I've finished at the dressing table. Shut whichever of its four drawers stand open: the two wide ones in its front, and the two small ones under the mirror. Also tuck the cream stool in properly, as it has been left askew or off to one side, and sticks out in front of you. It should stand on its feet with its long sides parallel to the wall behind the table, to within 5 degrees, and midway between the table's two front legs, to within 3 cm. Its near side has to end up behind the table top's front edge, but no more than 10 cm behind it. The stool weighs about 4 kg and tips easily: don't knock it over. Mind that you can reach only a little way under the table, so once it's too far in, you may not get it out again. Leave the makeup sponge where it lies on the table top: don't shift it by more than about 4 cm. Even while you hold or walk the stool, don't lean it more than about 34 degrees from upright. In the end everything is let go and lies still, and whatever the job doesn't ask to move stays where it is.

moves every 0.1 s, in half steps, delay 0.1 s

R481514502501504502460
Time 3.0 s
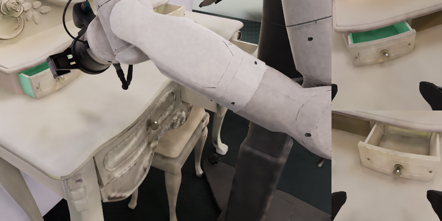C537 R532577514424561523528499596083e625564440 L451574387444557560575503567083e559563332

R461528503501508502460
R445538500497508504460
R440538500498508505460
R440540500500508504463
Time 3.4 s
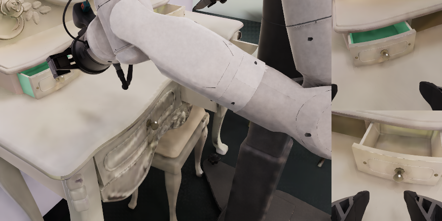C537 R525583515425560528533499594029e619566438 L451574387444557560575503567083e559563332

R440540500499508503479
R442536504497508504500
R443530505498508505500e437510484
R447522514e442510499
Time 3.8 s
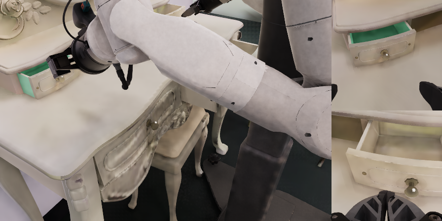C537 R514591516425558533539499592000e609568436 L451574387444557560575503567083e559563332

R449512518
R446504531
R440502536
R432498544
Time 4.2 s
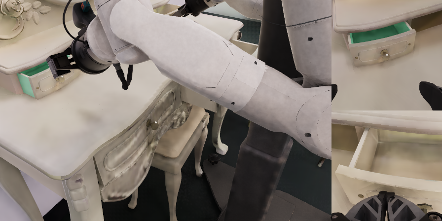C537 R503594521425557533541501591000e598570439 L451574387444557560575503567083e559563332

R427498546
R440496538
R458496527
R475498517e468496511
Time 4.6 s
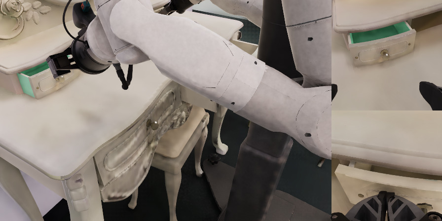C537 R490594528425557533541501591000e588570447 L451574387444557560575503567083e559563332

R483498511e473496504
R488498508
R492498506
R495498503
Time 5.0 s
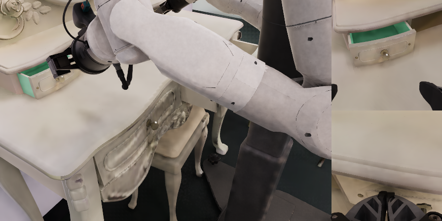C537 R487594530425557533541500591000e584569449 L451574387444557560575503567083e559563332

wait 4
R496498502
R495498504
R497498504
R496498502
R496498502
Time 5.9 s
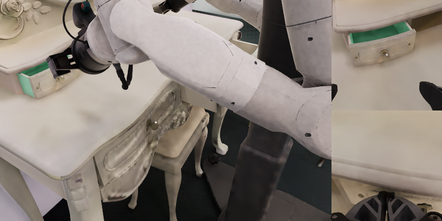C537 R487594530425558533541501591000e584569449 L451574387444557560575503567083e559563332

R497498504
R497498504
R497498504
R496498502
R496498502
R497498504
R497498504
R496498502
R497498504
R497498504
R521486492 L496504506500500500460
R547476482 L495508513500498500460
R583474464 L492514520500496500460
R603474455501498497500 L490516525502496499460
